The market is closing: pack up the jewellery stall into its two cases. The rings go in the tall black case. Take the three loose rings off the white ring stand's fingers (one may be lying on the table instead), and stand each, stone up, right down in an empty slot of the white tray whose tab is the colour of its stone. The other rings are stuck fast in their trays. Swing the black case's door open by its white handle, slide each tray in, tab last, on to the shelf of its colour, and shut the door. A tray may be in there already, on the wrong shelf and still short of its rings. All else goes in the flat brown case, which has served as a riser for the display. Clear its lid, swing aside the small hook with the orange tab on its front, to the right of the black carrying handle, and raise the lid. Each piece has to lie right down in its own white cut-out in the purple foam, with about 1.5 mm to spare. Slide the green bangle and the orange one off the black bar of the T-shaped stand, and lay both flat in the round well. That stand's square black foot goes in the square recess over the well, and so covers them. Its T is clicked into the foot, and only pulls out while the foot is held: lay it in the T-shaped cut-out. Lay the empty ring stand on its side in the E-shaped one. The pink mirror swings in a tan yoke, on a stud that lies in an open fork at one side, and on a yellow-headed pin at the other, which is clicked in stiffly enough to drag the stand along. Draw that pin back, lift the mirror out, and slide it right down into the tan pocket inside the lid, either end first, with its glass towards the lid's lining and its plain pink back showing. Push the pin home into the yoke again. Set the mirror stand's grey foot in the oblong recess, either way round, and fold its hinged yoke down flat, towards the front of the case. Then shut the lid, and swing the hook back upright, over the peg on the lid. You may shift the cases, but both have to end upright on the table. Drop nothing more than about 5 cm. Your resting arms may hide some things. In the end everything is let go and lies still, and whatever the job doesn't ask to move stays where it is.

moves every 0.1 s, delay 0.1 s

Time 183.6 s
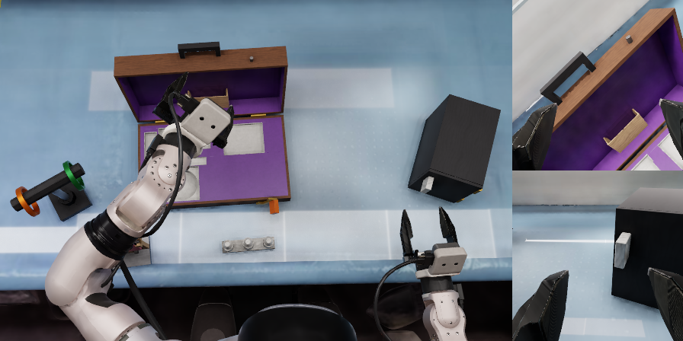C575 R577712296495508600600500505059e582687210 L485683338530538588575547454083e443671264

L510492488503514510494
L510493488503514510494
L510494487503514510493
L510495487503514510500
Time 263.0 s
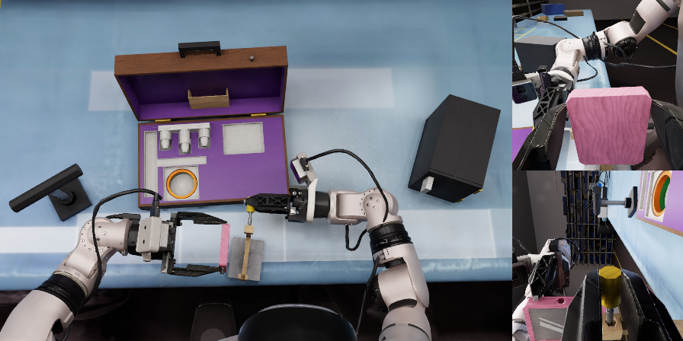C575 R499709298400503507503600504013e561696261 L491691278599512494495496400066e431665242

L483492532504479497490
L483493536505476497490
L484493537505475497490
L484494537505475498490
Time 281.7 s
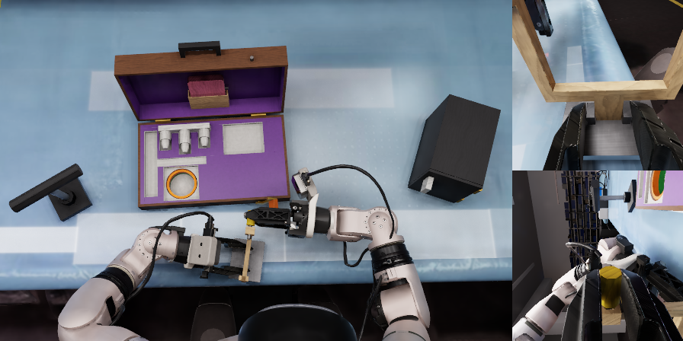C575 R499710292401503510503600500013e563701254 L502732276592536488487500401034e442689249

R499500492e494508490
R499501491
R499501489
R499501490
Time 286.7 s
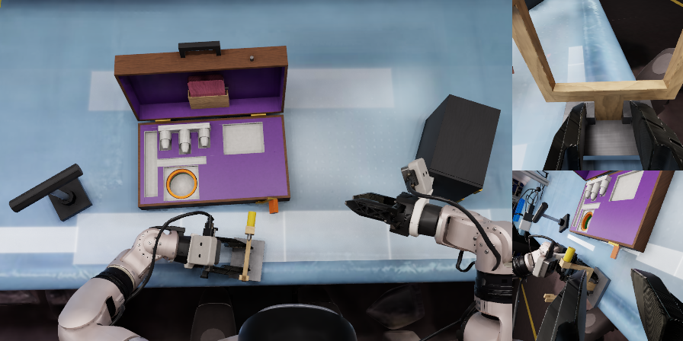C575 R544699297416542536554574539032e588681242 L502732276593536489488500401034e442689249

R531490509511505489500
R531491508511505488500
R531490508512505488500
R532489509512505488500
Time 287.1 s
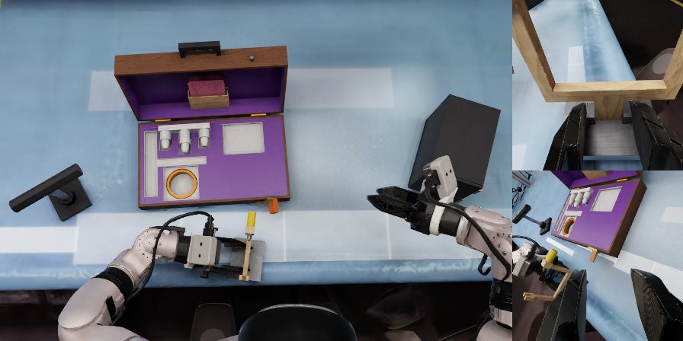C575 R553696299423547544564563545032e591677240 L502732276593536489488500401034e442689249

R532489509512505489500
R532488509512505488500
R533488509512505488500
R533487509512505488500
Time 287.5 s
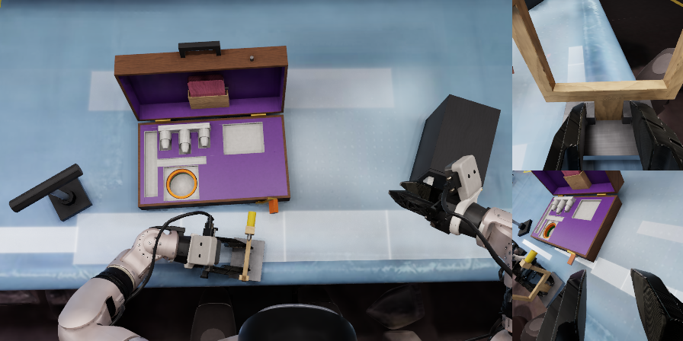C575 R562693301431549553572549549032e592673236 L502732276593536489488500401034e442689249

R533488508511505488500
R533488508511505488500
R534487508512506487500
R534487508512506487500
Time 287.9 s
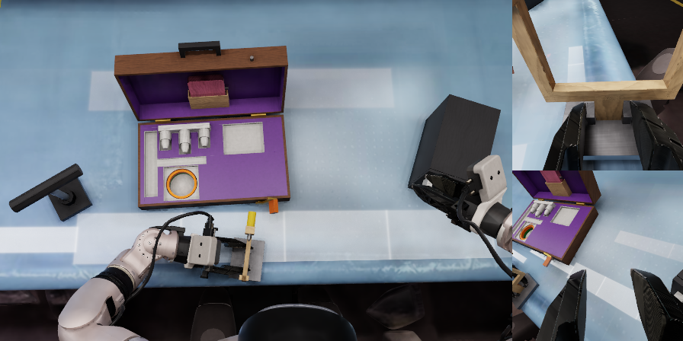C575 R571690303439550561579534551032e593671234 L502732276593536489488500401034e442689249

R534486508512505487500
R532486508511505488500
R530488507510505489500
R525490505508504490500
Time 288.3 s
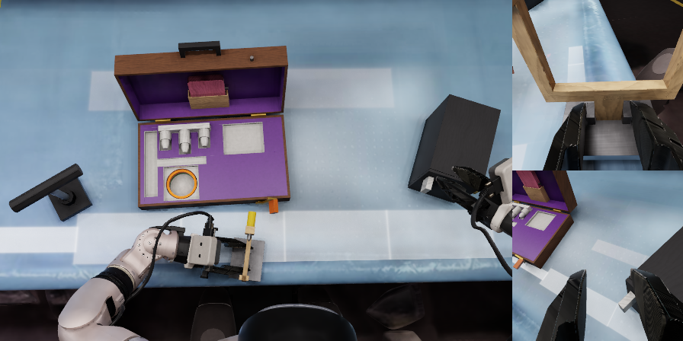C575 R580687305448549570584519550032e593670232 L502732276593536489488500401034e442689249

R522491504507503491500
R519493503505503492500
R517494502504503493500
R516494502504503494500
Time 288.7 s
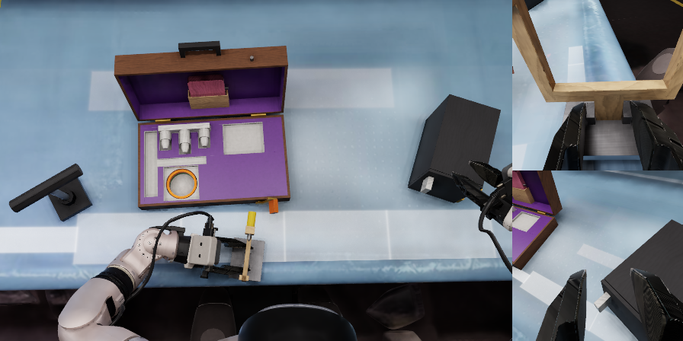C575 R585685307453547574587509549032e593670231 L502732276593536489488500401034e442689249

R515494502504503494500
R515494502504503494500
R514495501503502495500
R511496500502502496500
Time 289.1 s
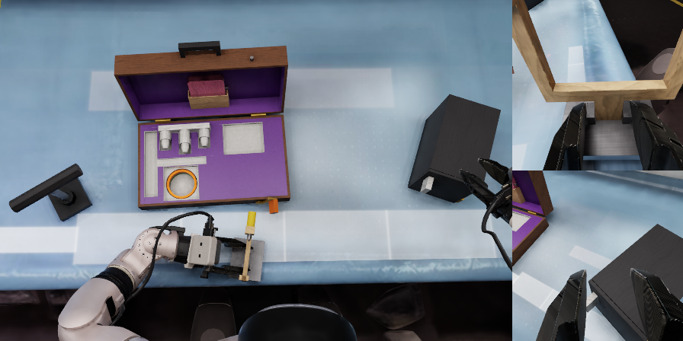C575 R588684308456546577588504548032e593670231 L502732276593536489488500401034e442689249

R508497500501502497500
R506497500500502497500
R506497500
R506497499
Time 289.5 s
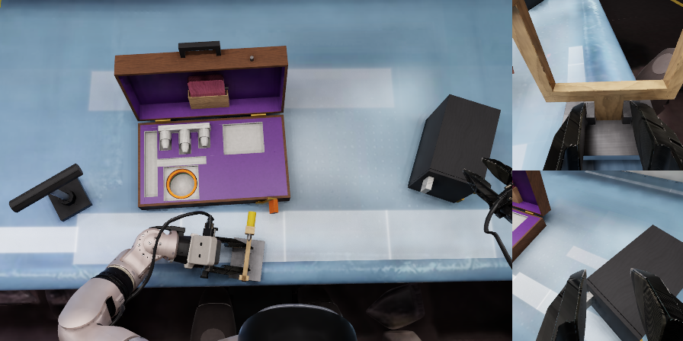C575 R589684308457546577588502548032e593669231 L502732276593536489488500401034e442689249

R505498499
R503499500
hold
hold
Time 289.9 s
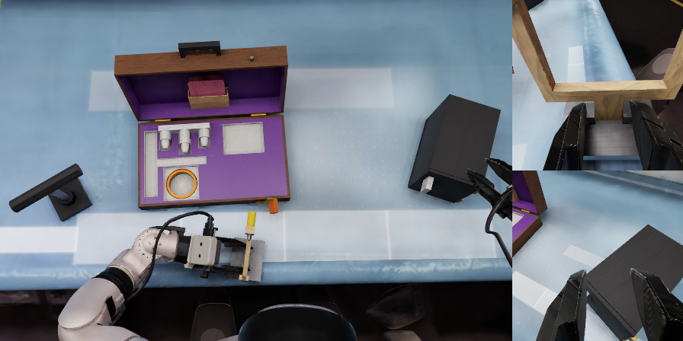C575 R590683307458547578588501547032e593669231 L502732276593536489488500401034e441689249

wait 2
L500490500
L500479500
L502461500
L506446502
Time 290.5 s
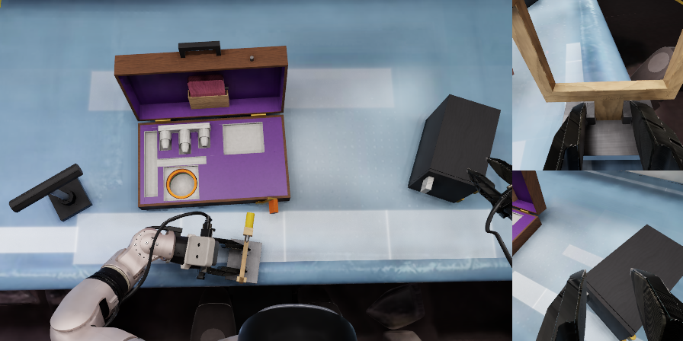C575 R590683308459547578588500547032e593669231 L500729275592538488487500401034e439685248

L506442501
L506444501500500497490
L506463501500500497490
L505480501500500497490
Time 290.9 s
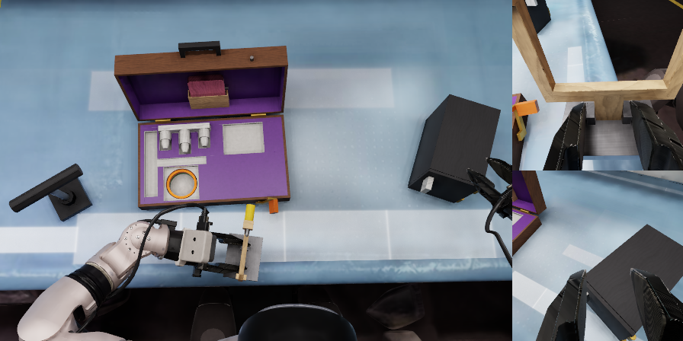C575 R590683308459547578588500547032e593669231 L500712275592539488487500401034e434674247

L504493501
L502495503
L502495504
L502495504
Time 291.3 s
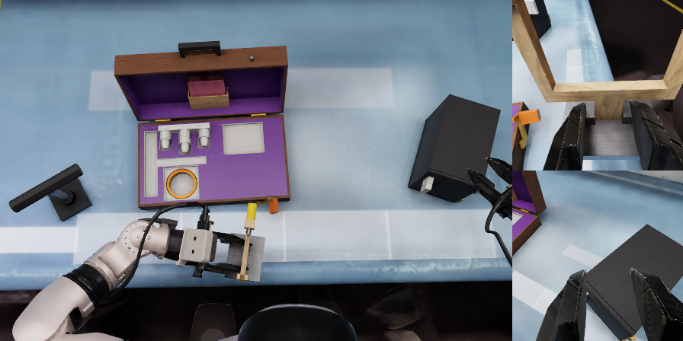C575 R590683308459547578588500547032e593669231 L501710275592537488487499401034e434672247

L501496503
L501498502
hold
hold
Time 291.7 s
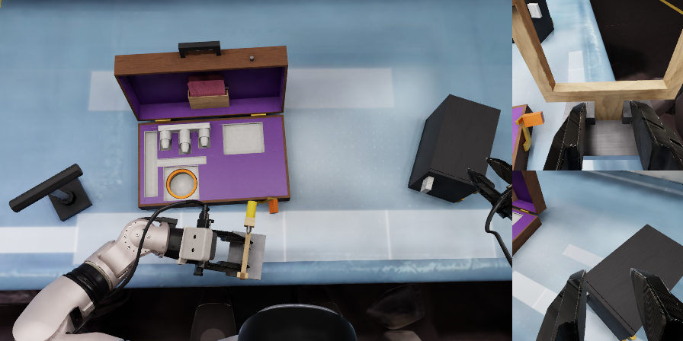C575 R590683308459547578588500547032e593669231 L502709275592536488487500401034e434673247

L501499502501499500490e500500500
L503499507501497499490e501502501
L506500513502494498490e502505502
L510500520503490497490e503509504
L511500529504486496490e505511505
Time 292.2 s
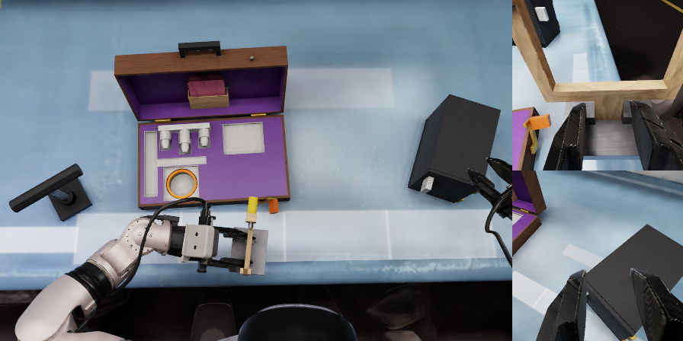C575 R590683308459547578588500547032e593669231 L503709278594535493492502400034e434674248

L512500535504483496490e506513506
L512501540505480496490e508515507
L512499545505477495490e509516508
L511497549506475494490e511518508
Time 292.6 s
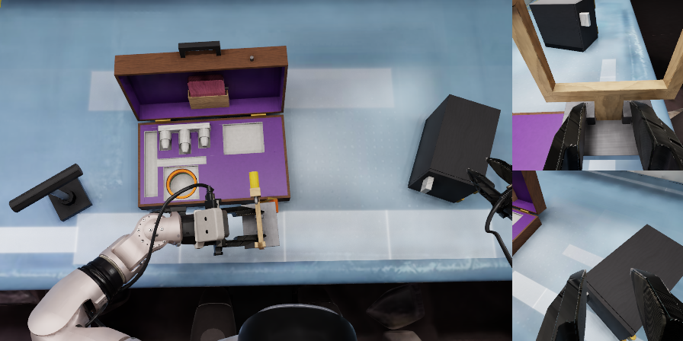C575 R590683308459547578588500547032e593669231 L508708290595528514513506401034e437679250

L508496551505473494490e513519509
L504494554505471494490e515519509
L501494553504469494490e516519508
L497495551503468494490e518519508
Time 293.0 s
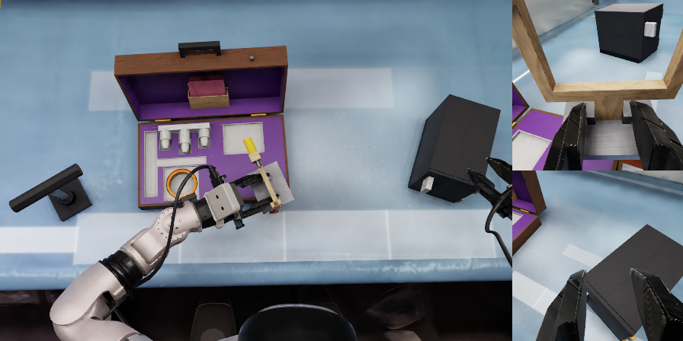C575 R590683308459547578588500547032e593669231 L512708308587520545545507411034e442686253

L493495548503468494490e519519508
L489497545502468494490e521518507
L486498540501468495490e522517507
L484500535499468496490e522515506
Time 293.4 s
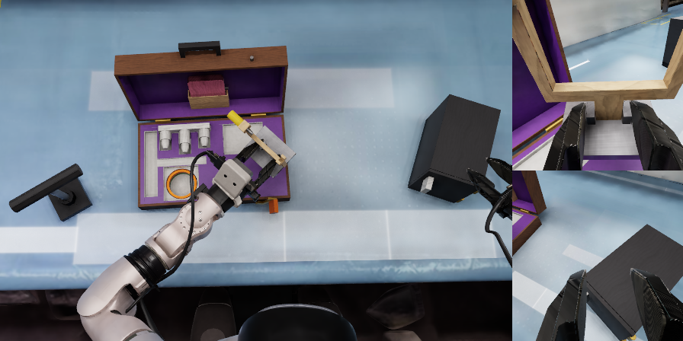C575 R590683308459547578588500547032e593669231 L511707324564513575576501435034e449692256

L483501529498469497490e522514505
L483503523497471497490e522512504
L483504517497473498490e521510504
L484505512497475499490e520509503
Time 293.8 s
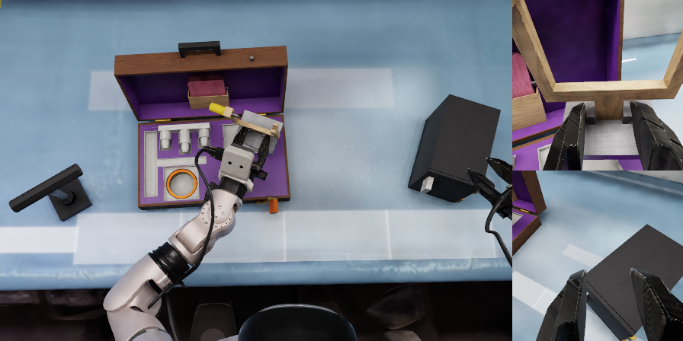C575 R590683308459547578588500547032e593669231 L505710334533516593594494468034e457697257

L486505508497478500490e519508502
L489503504497481500490e518506502
L490502502497484501490e515505502
L494501500498488502490e512503501
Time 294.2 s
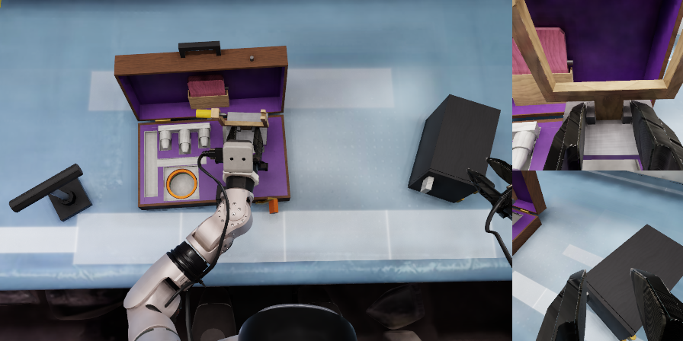C575 R590683308459547578588500547032e593669231 L500714336507524597599490496034e463700258

L497499499499491502490e509502501
L499497499501495502490e506501501
L502495500502499502490e503500501
L505493500503501502490
